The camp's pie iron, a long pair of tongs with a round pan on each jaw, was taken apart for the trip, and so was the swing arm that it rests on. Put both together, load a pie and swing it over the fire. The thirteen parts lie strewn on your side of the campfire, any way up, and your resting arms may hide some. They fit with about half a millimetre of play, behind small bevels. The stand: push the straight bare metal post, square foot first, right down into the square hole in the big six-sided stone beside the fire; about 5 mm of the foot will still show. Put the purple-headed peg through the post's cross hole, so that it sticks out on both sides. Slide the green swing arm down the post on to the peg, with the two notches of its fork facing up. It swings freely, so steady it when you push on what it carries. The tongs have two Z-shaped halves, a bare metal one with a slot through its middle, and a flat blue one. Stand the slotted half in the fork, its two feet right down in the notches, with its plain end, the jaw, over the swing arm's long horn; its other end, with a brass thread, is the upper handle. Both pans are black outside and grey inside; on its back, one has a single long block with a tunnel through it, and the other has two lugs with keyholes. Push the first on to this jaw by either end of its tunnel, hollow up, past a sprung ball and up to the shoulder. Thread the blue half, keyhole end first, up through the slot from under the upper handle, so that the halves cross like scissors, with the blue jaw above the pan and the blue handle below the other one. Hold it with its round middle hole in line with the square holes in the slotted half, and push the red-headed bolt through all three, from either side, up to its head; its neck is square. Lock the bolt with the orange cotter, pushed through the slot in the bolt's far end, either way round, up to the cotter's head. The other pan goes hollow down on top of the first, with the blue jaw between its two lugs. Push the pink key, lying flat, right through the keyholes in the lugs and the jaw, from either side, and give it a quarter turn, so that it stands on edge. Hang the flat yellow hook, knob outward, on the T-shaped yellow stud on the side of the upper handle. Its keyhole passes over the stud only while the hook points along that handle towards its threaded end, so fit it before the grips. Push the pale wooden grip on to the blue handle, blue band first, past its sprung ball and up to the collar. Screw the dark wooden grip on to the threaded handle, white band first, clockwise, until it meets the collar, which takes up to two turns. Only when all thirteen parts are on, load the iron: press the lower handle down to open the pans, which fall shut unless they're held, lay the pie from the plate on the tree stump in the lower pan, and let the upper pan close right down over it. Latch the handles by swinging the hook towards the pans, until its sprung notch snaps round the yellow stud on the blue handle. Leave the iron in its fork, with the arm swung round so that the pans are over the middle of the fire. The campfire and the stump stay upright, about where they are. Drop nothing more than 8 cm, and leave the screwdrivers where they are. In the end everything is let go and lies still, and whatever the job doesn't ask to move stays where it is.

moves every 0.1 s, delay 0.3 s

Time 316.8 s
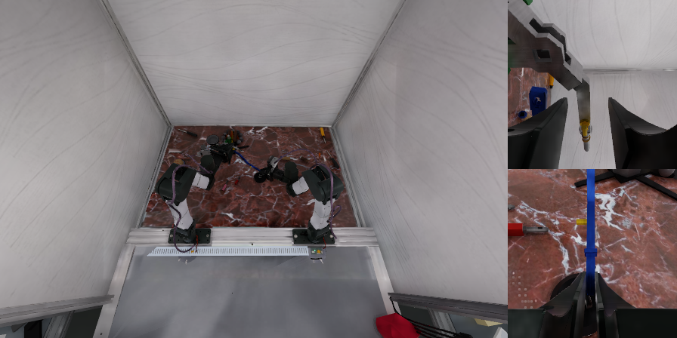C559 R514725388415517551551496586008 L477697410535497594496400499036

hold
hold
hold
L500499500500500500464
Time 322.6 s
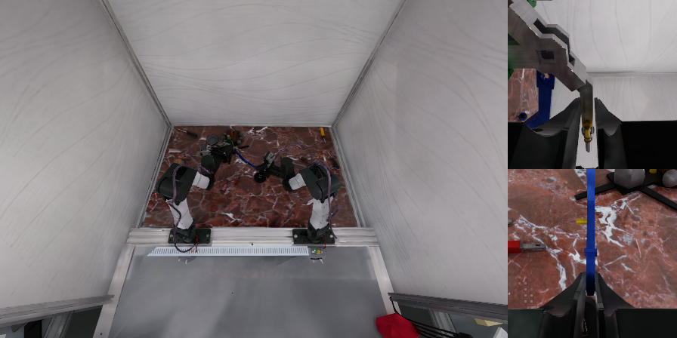C559 R509724392414517548549499587008 L476698411534497594495400499010

R500500500
hold
hold
R504498498502500500493
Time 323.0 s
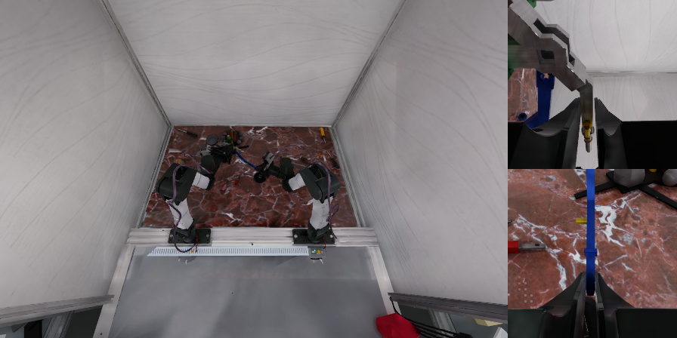C559 R508724392415518549550498587008 L476698411534497594495400499010

R507498497
R510497496503500500493
R512498495503500499493
R513498494
R511497494
R510495495500500498493
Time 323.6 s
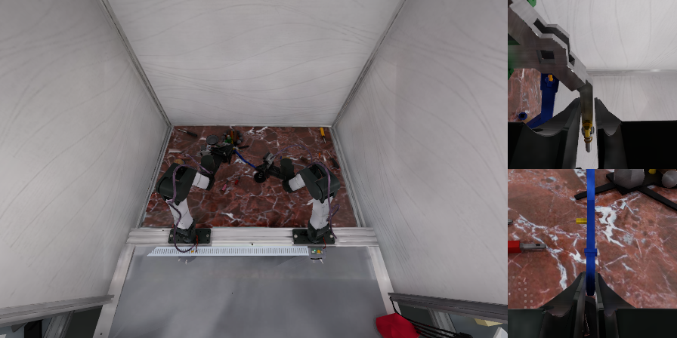C559 R509724392415517549550498587008 L476698411534497594495400499010

R509493496
R508493496499500498493
R508498496
R508502496497500497493
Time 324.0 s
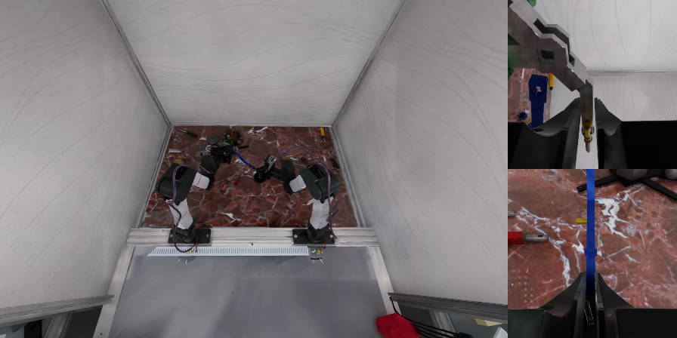C559 R510726390415518549549498587008 L476698411534497594495400499010

R508504496498500497493
R508503496498500498493
R507501497
R506501497
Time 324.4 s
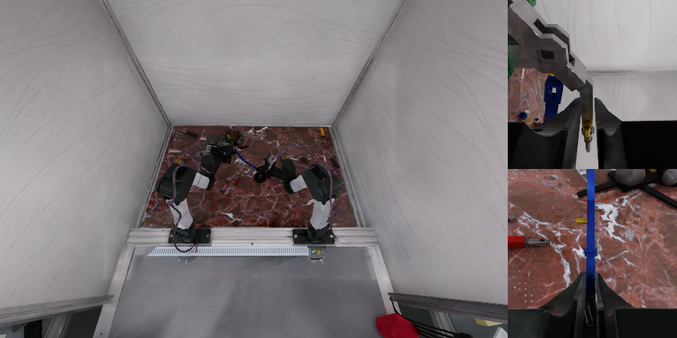C559 R510724390415517549550497587008 L476698411535497594495400499010

R504499498
R501500498
R500502498
R500502499
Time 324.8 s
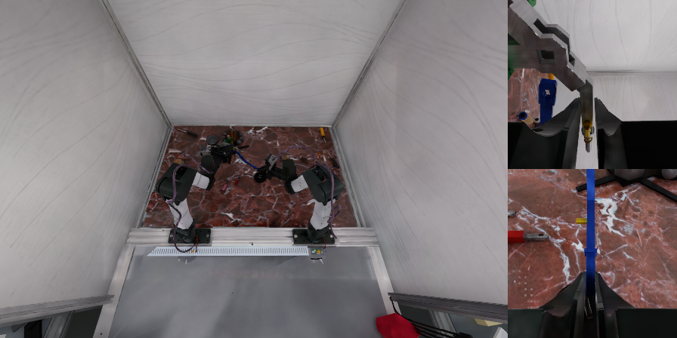C559 R512724389415519549550498587008 L476698411535497594495400499010

hold
hold
hold
hold
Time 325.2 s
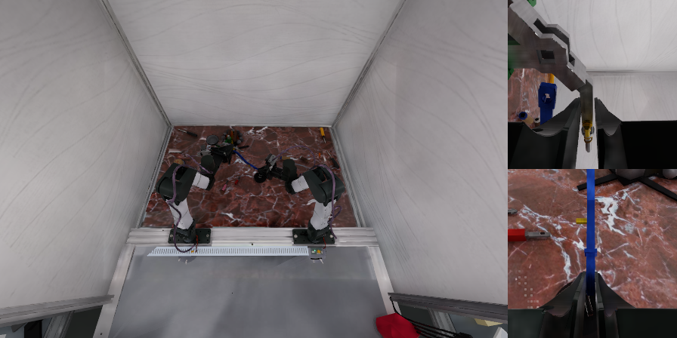C559 R512724389415519549549498587008 L476698411535497594495400499010

R497500502
R495500504
R492499506
R491499507
R493499508
R494500507
R494501505
R494502505
R494502505
R495502504
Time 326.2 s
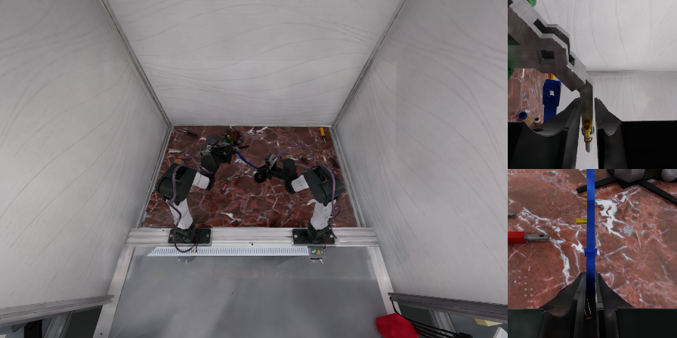C559 R512723390415519549549497587008 L476698411535497594495400499010

R496503502
R498503500
hold
hold
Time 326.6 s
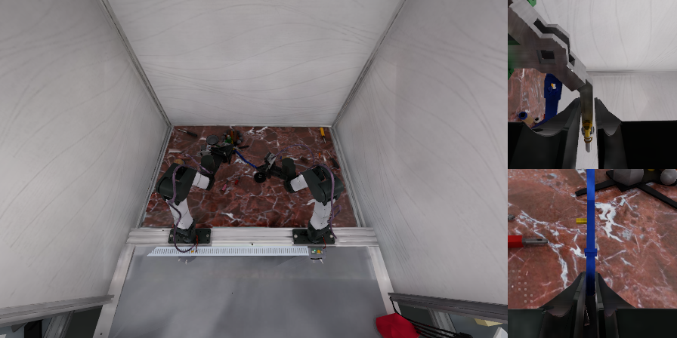C559 R511723391415519549549497587008 L476698411535497594495400499010

hold
hold
R498500502
R496500504
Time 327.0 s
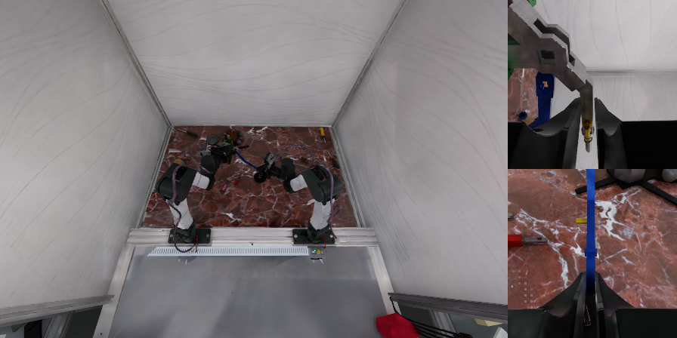C559 R510724391415519549550498587008 L476698411535497594495400499010

R495501504
R494501504
R494501504500499500493
R495500504
R500500500
R500500500
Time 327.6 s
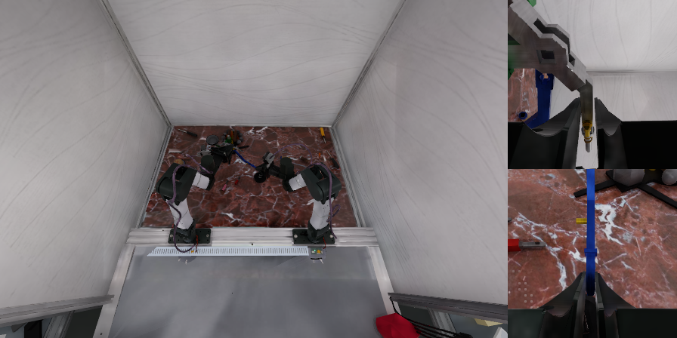C559 R509724392415519549550498587008 L476698411535497594495400499010

hold
hold
R499496499
R498493499501500499493
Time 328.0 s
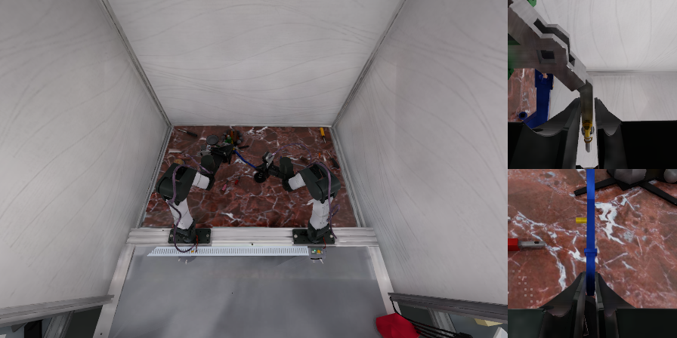C559 R508725392415520549549498587008 L476698411535497594495400499010

R498491499
R497488499
R497483499503501499493
R498478500505501500493
R498477501505501500493
R498479500505500500493
R501483501504499501493
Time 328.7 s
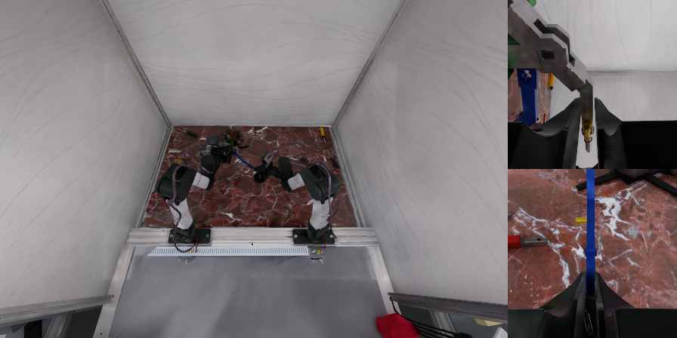C559 R508726391416523548550500587008 L476698411535497594495400499010

R503483502504499501493
R504486504503499501493
R504489505
R504492504502499500493
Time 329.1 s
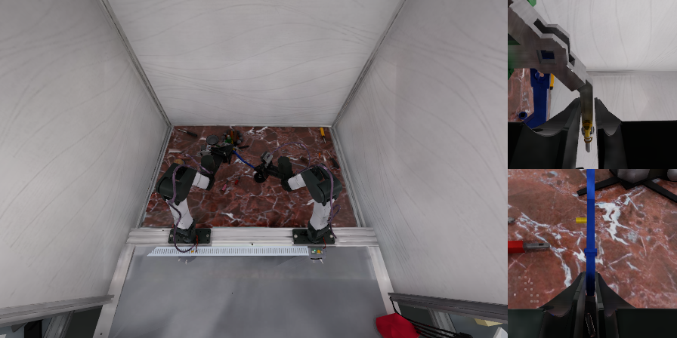C559 R507724391416523549550499587008 L476698411535497594495400499010

R503493503
R503491505504498501493
R503489507506499502493
R503489507506499502493
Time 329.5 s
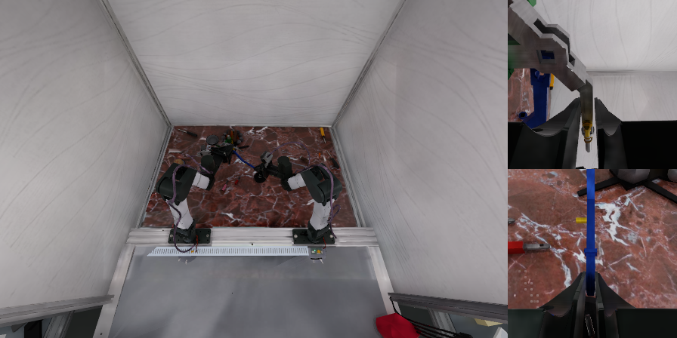C559 R507724392416523549550499587008 L476698411535497594495400499010

R502491506505499501493
R502494506505499501493
R502497503504499501493
R503500501502500500493
